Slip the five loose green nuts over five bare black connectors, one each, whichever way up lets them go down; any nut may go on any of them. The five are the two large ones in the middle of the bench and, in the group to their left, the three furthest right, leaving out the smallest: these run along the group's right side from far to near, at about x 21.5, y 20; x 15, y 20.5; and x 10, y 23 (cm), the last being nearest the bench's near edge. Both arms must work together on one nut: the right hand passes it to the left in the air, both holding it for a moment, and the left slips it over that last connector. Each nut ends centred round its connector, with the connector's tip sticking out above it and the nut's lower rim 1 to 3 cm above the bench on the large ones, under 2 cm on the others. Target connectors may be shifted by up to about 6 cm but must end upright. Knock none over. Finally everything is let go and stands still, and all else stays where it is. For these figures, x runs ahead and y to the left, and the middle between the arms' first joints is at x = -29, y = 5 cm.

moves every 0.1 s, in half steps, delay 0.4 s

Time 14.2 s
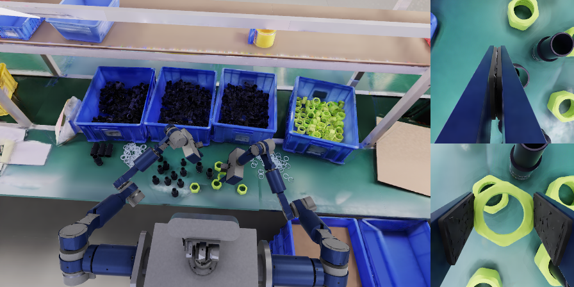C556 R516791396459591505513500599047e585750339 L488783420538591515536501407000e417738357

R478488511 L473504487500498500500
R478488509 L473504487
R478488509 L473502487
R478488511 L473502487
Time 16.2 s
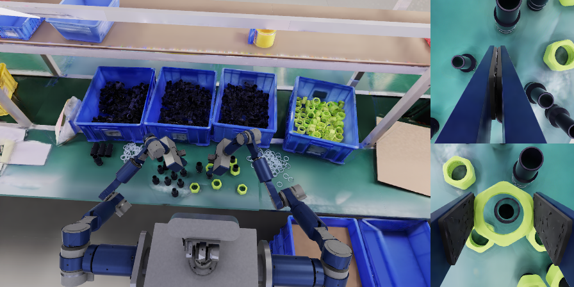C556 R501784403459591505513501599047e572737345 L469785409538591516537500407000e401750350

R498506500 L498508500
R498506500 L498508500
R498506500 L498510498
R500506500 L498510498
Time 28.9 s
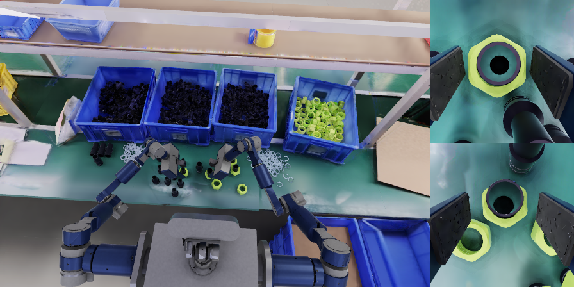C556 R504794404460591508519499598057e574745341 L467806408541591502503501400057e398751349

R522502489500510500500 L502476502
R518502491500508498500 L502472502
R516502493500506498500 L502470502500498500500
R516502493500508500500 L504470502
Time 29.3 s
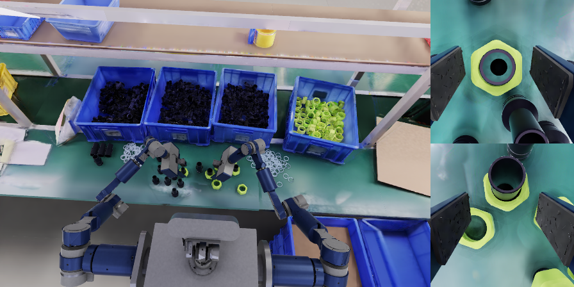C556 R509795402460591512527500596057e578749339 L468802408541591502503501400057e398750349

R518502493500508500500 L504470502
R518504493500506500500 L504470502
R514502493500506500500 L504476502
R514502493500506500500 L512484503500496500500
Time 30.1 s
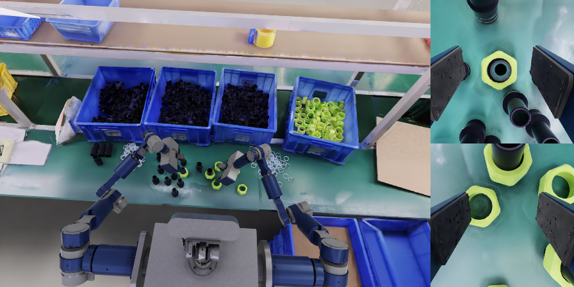C556 R515796398462591515537500593057e583755334 L470792408541591503506500400057e400746352

R516502493500506500500 L526488507500492500500
R516502493500508500500 L524490507500494500500
R516502495500508500500 L524494507500494500500
R516502495500506500500 L526496507500492500500
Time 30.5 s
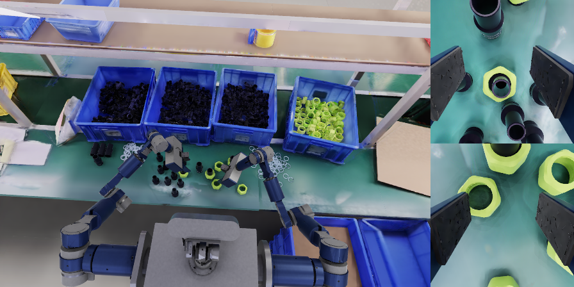C556 R518796397463591517541500591057e585757332 L475789409540591505512500401057e403745353

R514502493500506500500 L528498507500492500500
R514502493500506500500 L528498505500492500500
R516502493500506500500 L528498505502492500500
R516502493500508500500 L528498507502492500500
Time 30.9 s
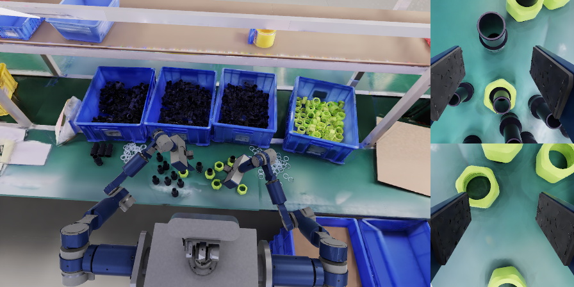C556 R521796396463591519546500589057e587759330 L480788411540591507517500402057e408744354

R516502493500508500500 L528498507500492500500
R510502496 L518498503
R510502496500504500504 L518498505500494500500
R514500495500506500500 L524498507500492500500
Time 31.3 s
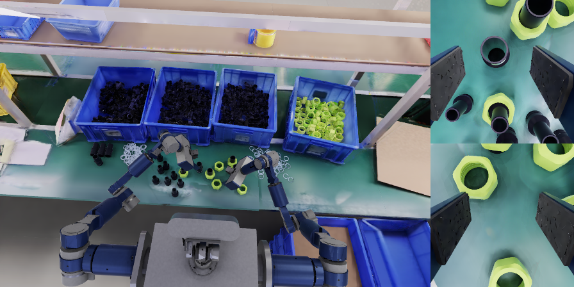C556 R524797394464591521550500586057e589761329 L486788412539591510523501403057e412743354

R516502493500506500500 L530496507500492498500
R516502493500506500500 L528496507500492500500
R516502493500508500500 L528498507500492500500
R516502495500508500500 L528498505500492500500e530498495
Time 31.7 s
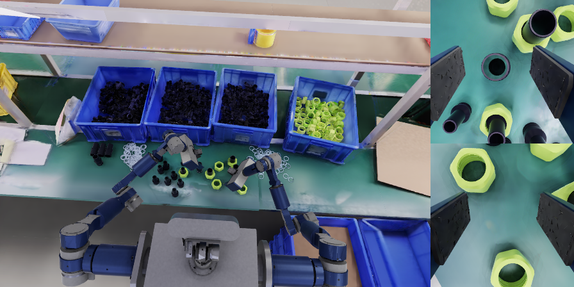C556 R526797393465591523554500584060e590763327 L491788413539591512528500404057e416742355

R516502493500506500500 L528498505500492500500
R510502496 L520498503
R510502496500504500500 L518498505500494500505
R512500495500506500500 L524498507500492500505
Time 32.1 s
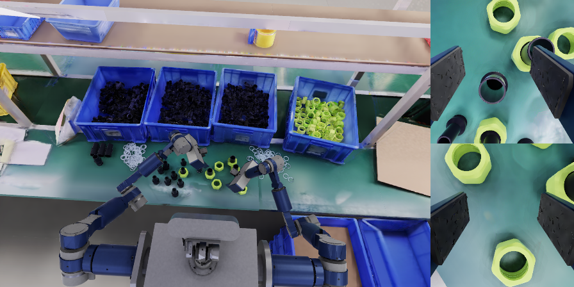C556 R530797392466591524558500581060e592764325 L497787415538591514534500406057e421741354

R516502493500508498500 L528498507502492500500
R516502493500508500500 L528500507502492500500
R516502493500506500500 L528500505500492500500
R516502493500506500500 L528498505500492500500
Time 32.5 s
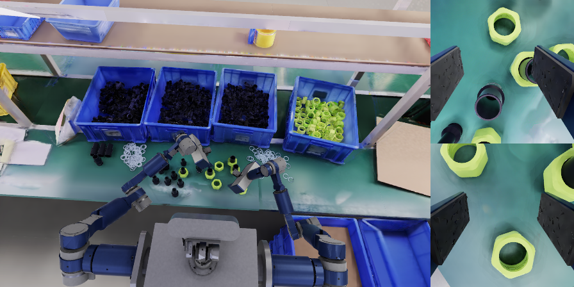C556 R532797391467591526561500579060e593765323 L501787416538591516539500408061e426740354

R516502493500508500500 L528498507500492500500
R510500496 L518498505
R508500496500504500500 L514506503500498500500
R510500496 L512514503500496500500
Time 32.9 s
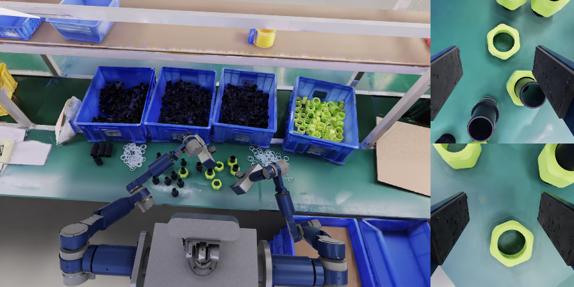C556 R535798390469591527565499576060e594767321 L507788417536591519545500411061e431738354

R510502496498504500500 L512516501
R510502498 L512516501500496500500
R508500498500504500500 L510514502
R508500496 L510512502
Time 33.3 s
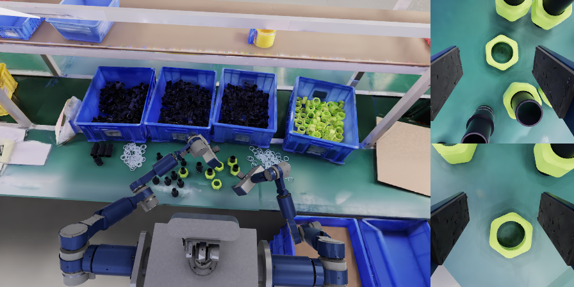C556 R537798389470591528568499574060e595767320 L510789418536591520548500412061e434736353

R508502496500504500500 L508512502500498500500
R508502498 L508510502
R506500498 L508508502500496500500
R504500498500502500500 L506508502
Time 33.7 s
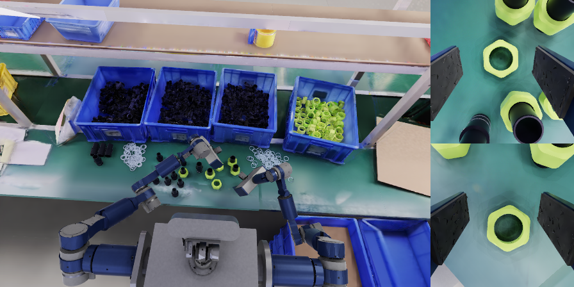C556 R539798388470591529569500572060e596768319 L512792419535591521550500413061e436736353

R504500498 L504506502
R504500498500502500500 L502506500
R504500498 L502508500
R504502498500502500500 L500508500
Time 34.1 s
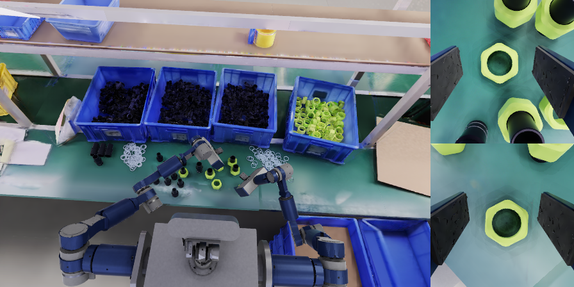C556 R540798387471591529571500571060e597768318 L514794419535591521552500414061e437736352

R504500500 L500508500
R504500500500502500500 L500508500
R506500498 L500508500
R504500498500502500500 L500508500
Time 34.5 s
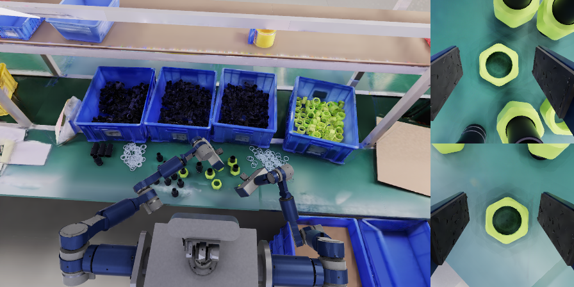C556 R541798387471591529572500570060e597769317 L514796419535591521552500414061e438736352

R504500498 L500508500
R504500498500502500500 L500508500
R504502498 L500506500
hold
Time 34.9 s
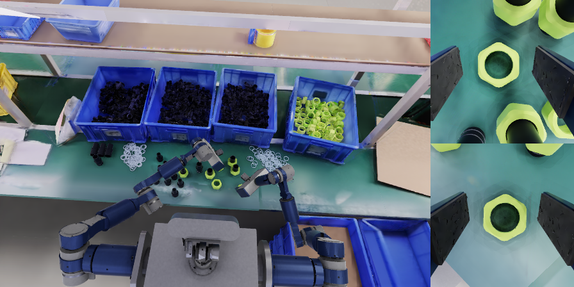C556 R542798387472591530572500569060e597769317 L514798419535591521552500414061e438737351

hold
hold
hold
R502510500500502500500 L502512500
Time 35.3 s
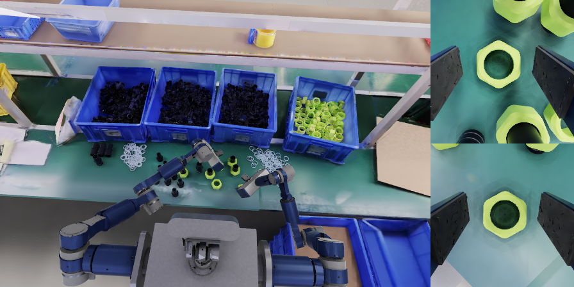C556 R542799386472591530573500568060e598769316 L514799419535591521552500414061e438737351

R504522500 L502524500
R504526498500504500500 L502524500
R502528498 L502524500
R500528500 L502526500
R502526500 L500526500
R500516498500500500495 L500514500500500500495
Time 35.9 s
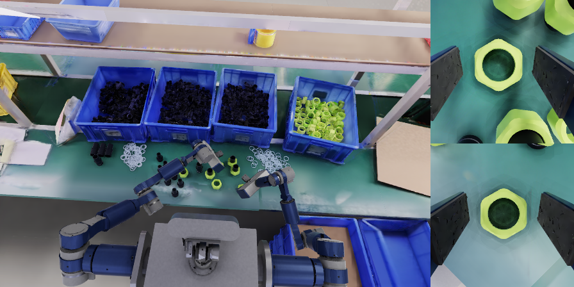C556 R543802386472591531574500567060e598770314 L514802419535591521552500414061e438738351

R500508498500500500495 L500506500500500500495
R500504500500500500489 L500504500500500500489
R500502500500500500489 L500502500500500500489
R500500500500500500489 L500500500500500500489
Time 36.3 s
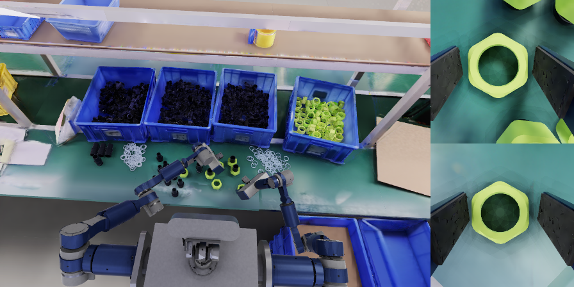C556 R543806387472591531575500566058e598772312 L514807419535591521552500414059e439738350

R500498500500500500489 L500498500500500500489
R500486500500500500495 L500490500500500500489
R500476500500500500495 L500484500500500500495
R500472500500500500495 L500482500500500500495
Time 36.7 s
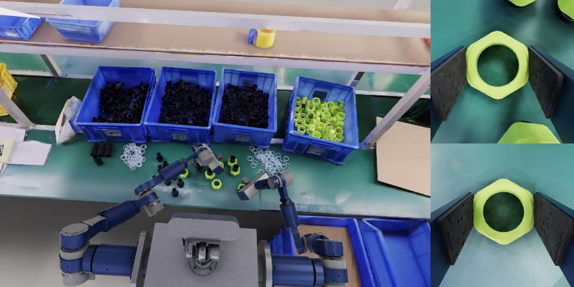C556 R543807387472591531575500566048e599772311 L515807419535591521552500414048e439738350

R498476500500500500505 L500484500500500500495
R500476500 L500482500500500500505
R500472500 L500480500
R500470502 L500480500
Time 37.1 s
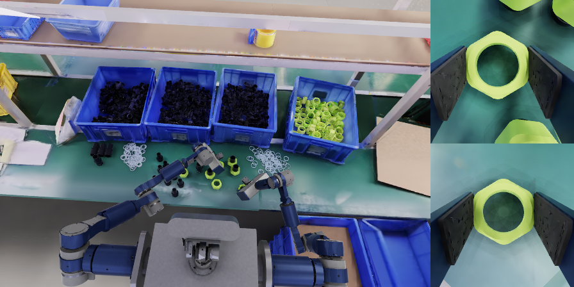C556 R544804386473591530575500566048e598771312 L515805419535591521551500414047e439738350

R498470502 L500480500
R498470500 L500480502
R500470500 L500478502
R500472500 L500478500
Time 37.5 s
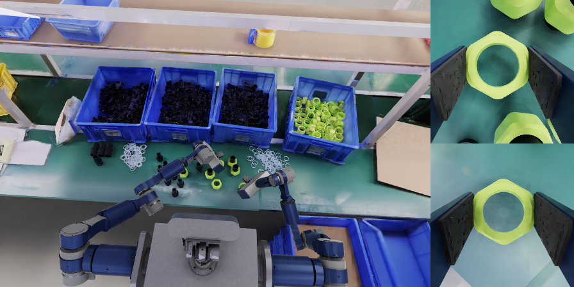C556 R544799386473591530575500566048e598770315 L515801419535591521551501414047e438737351

R498480500 L500484500
R500484500 L496482498
R500482500 L494476496
R500482500 L492474496500498500500
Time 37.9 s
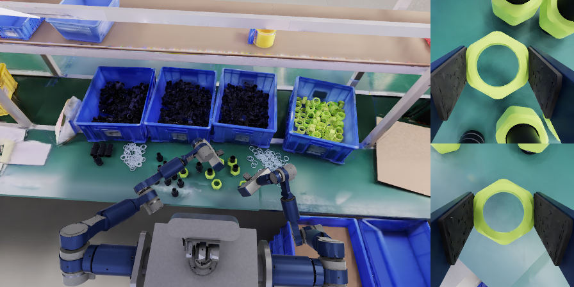C556 R544793386473591530575500566048e597768319 L515797419535591521551501414047e438736352

R498482500 L492474496
R500482500 L492474496
R500482500 L492474496
R494490504 L484482493500498500500
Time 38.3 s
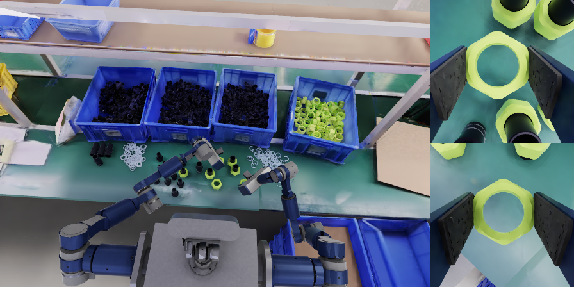C556 R544790386473591530575500566048e596767321 L514793418535591522552500414047e437736352

R486496507 L477490489
R484498507 L473498487500496500500
R486498507 L473498487
R486498507500498500500 L473498485500496500500
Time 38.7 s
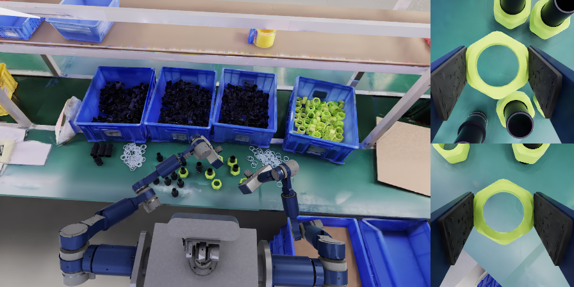C556 R543786386473591531575500566048e595765323 L512787418535591522552501415047e435737352

R486498507 L475496487
R490498504 L486498493
R486498507 L486498493
R478498511 L481500489500498500500
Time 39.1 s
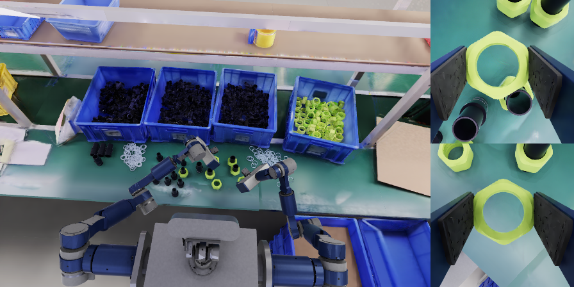C556 R540786387473591530575501566048e593765324 L507786415535591523555500416047e431741352

R475498513500498500500 L477502489e493520488
R475498511 L477500489500496500500e493520488
R475498511 L475500489
R473496513 L477502487
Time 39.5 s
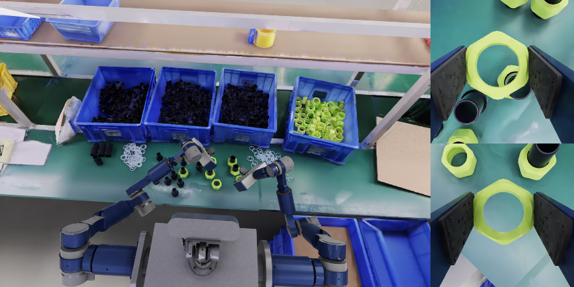C556 R537786389472591530575500567048e591763326 L503786413534591523555501417047e428744351

R473496513500498500500 L477502487498498500500
R482498507 L486500493
R482498507 L486500495
R478498511 L482500491500498500500
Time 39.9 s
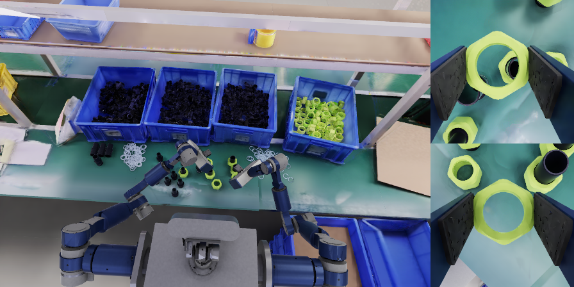C556 R532785392472591530574500567048e587762328 L498786410534591524557501418047e426748349

R475496513500498500500 L479502489
R473496513 L479500489500496500500
R473496513 L479500489
R475498511 L479500489
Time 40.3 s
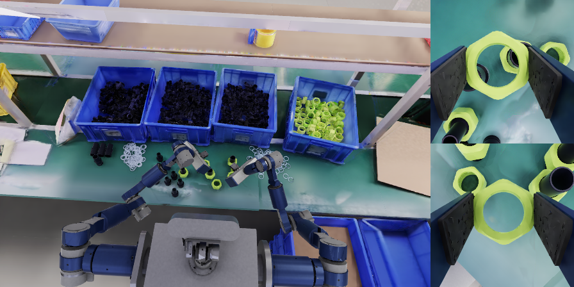C556 R527785394472591530573500568048e583760329 L495786408534591524558500418047e423750348

R475498511500498500500 L479502489500498500500
R478498511 L482500491
R477496511 L482500491500498500500
R475496511 L479500489500496500500
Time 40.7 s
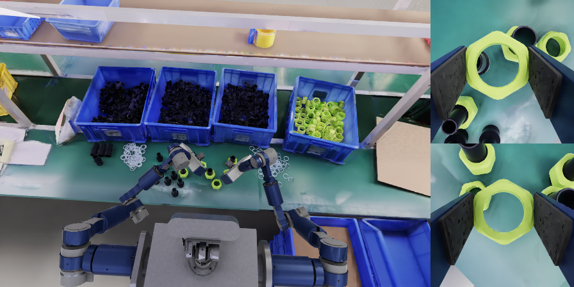C556 R522785396472591529573501568048e580758331 L491785406533591525559500419047e420753346

R473496511500498500500 L479500489
R473498511 L479500489
R475498513 L479500489500498500500
R475496513502498500500 L479500489
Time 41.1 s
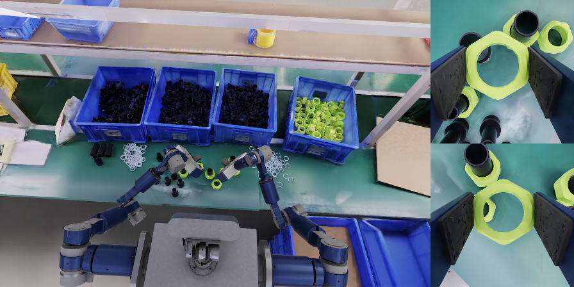C556 R517784399472591529572501569048e576755333 L487785404533591525561500420047e418755345

R475496513 L479502489500496502500
R477496511 L482502491
R476496509500498502500 L482500491
R475498511 L480498491
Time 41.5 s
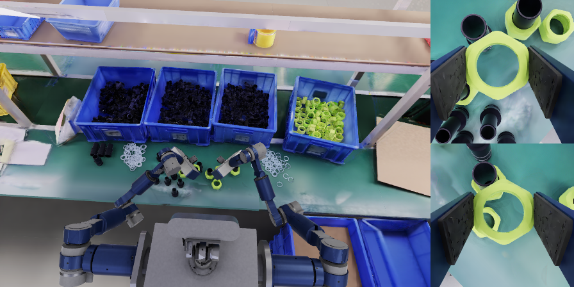C556 R511784402471591529572500570048e572753334 L483785401533591526561500421047e415757343

R475498511 L479500489500498500500
R475496513 L479500489
R475496513500498500500 L479500489500496500500
R475496511 L479500489
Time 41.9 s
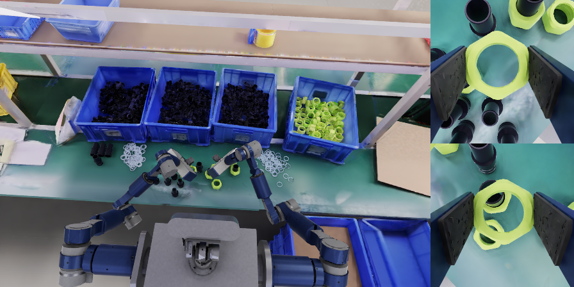C556 R506784404471591529571501571048e569750336 L478785400532591527562501422048e413759342

R473496511 L479502489
R477498511 L482500491500498500500
R477498511500498500500 L484502491
R477498511 L484504491
